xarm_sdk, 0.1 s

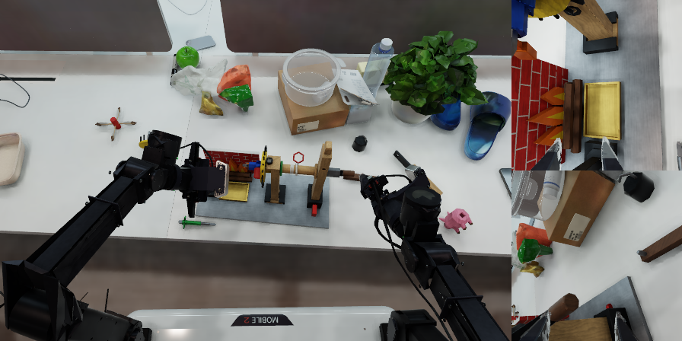R 321 -251 155, 85 24 -47, -30 -52 -80, 41. L 345 107 146, 28 -57 -77, -92 8 -39, 27. Camera -20 -14 863, 48 3 -88, -2 -100 -4
right.set_servo_cartesian([321.4, -251.5, 154.7, -120.5, -21.9, -62.0])
right.set_gripper_position(397)
left.set_servo_cartesian([344.5, 107.2, 146.0, -153.0, -30.0, -109.5])
left.set_gripper_position(257)

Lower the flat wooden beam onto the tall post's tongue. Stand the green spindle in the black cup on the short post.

right.set_servo_cartesian([329.1, -268.8, 147.1, -129.2, -29.9, -53.6])
right.set_gripper_position(409)
left.set_servo_cartesian([331.5, 118.9, 132.8, -158.2, -25.2, -104.1])
left.set_gripper_position(312)
